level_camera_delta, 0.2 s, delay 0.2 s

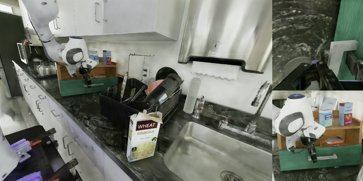R -350 263 809, -1 93 36, -62 -28 73, 40. Camera 352, 3 32 95, 100 -9 0

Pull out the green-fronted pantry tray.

R501500494500501499501
